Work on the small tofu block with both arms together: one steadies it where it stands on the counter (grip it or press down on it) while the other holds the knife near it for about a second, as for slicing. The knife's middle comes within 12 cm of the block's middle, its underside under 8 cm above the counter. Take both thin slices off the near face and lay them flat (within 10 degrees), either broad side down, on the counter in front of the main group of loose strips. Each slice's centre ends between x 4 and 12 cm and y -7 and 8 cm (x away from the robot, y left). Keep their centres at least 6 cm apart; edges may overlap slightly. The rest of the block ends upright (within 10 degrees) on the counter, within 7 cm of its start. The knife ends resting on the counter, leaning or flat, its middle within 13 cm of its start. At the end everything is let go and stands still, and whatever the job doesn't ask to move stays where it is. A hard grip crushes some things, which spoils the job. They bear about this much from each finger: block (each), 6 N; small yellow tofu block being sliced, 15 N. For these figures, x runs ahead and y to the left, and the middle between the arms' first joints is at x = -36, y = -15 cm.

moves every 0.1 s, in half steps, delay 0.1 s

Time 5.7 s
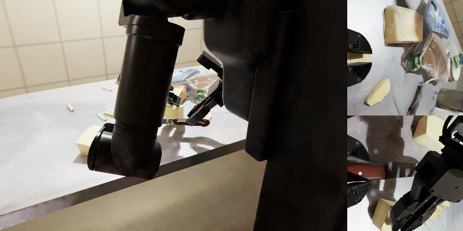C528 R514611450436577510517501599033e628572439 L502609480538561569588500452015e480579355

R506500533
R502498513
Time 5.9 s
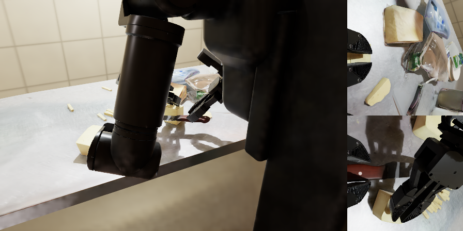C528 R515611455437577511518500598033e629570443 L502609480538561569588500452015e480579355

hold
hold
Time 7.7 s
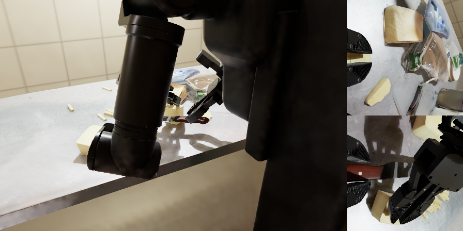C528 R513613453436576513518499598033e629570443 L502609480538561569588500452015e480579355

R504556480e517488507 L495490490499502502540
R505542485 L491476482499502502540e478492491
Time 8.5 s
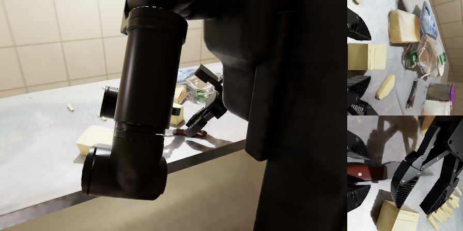C528 R512622450436576512518500598044e631569443 L497611469544545578587500451062e483574336

L491508495
R503504499 L494500500
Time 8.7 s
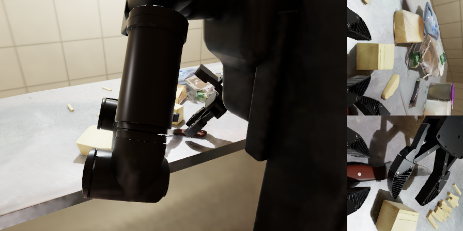C528 R512622450436576512518500598051e632569443 L496616467544543579587499451062e484573334

L496490505
L496490505
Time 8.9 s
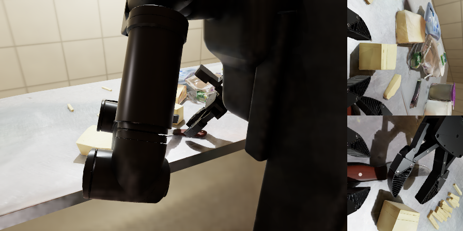C528 R512622450436576512519500598051e632569443 L496616466544543579587499451062e485573334

L498490506
L498490506
L498492506
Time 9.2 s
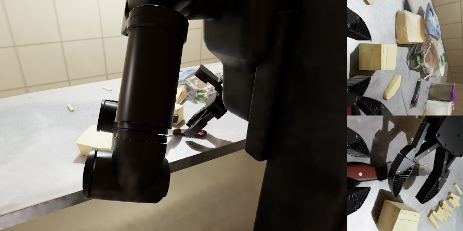C528 R513623450437576512519500598051e632569443 L496616467544543579588499452062e485573334

L499494504
L499496502
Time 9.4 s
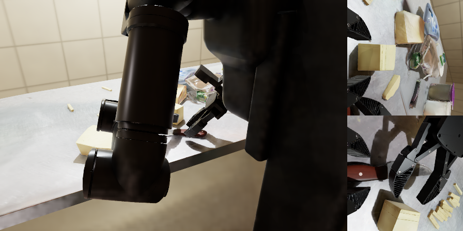C528 R513623450437576512519500598051e632569443 L496615467544542579588499452062e485573334

hold
hold
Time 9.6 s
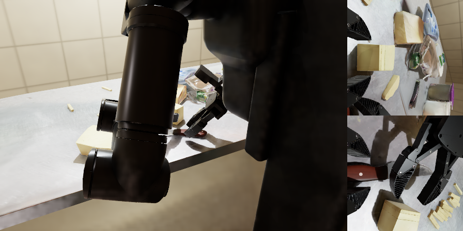C528 R513623450437576512519500598051e632569443 L496615467544542579588500452062e485573334

hold
R505476497 L503500505
R511450497 L505502512
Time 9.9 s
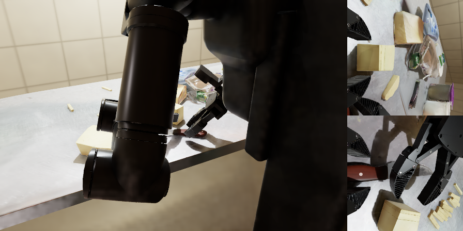C528 R513623450437576512519500598051e632569443 L496615467544542579588500452062e485573334

R498424527499490502462 L510504516
R487414555501480503462 L512508516
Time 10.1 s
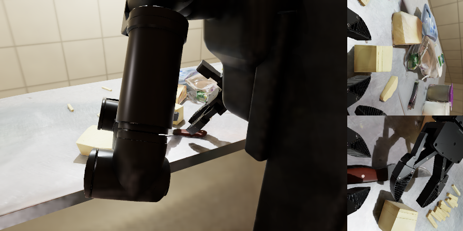C528 R514617449437577509516502599047e631569444 L496615469544542580588500452062e485574335

R468422597505476504472 L512506516
R456442608506472502489e467430634 L512506516
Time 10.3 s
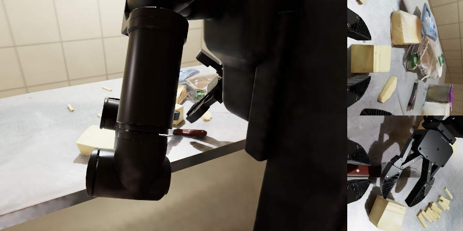C528 R513609454436577503508503600020e628566451 L497615470544542580588500452062e485574337

R450474614506478500500e466428617 L509506511e486502512
R446494605506484500500 L506506506e483500507
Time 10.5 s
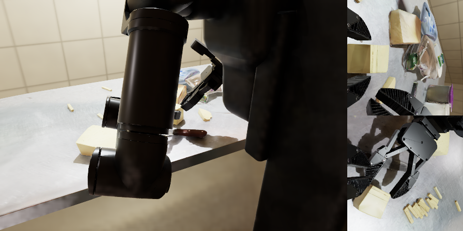C528 R508605464435576497498502600015e624560463 L498615472544542580588500452062e485575338

R461508572503490499500 L502508501
R471512552503494499500 L503506499
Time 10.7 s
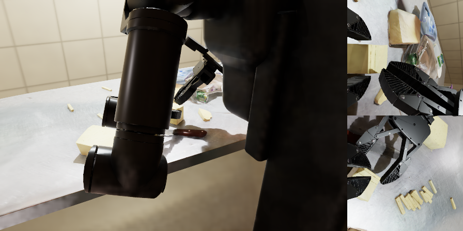C528 R503605473436576495493500600014e621556470 L498615473544542580588500452062e484575338

R482518526 L501506498
R491522514 L501506498
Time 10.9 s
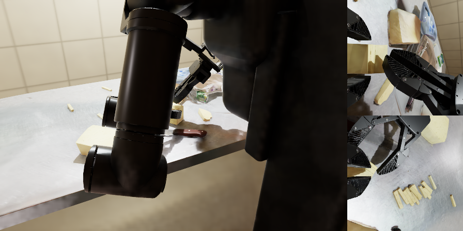C528 R500607478436577495491500600014e619554473 L498615473544542580588500452062e483575339

R497520501 L501506496
R500512500 L501504498
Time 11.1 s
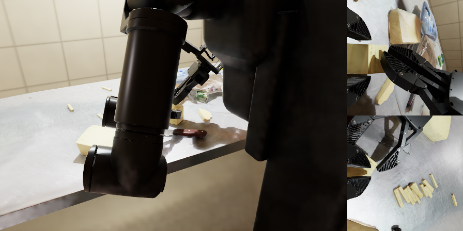C528 R499609479436577495491499600014e618554473 L498615473544542580588500452062e483575339

R501506498 L501502498500502500488
R501504498 L501502498500502500488
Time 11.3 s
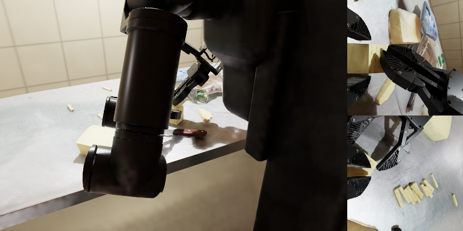C528 R499609479436576495491499600014e618554473 L498616473544542579588500452061e483575339

L500498500500502500490
hold
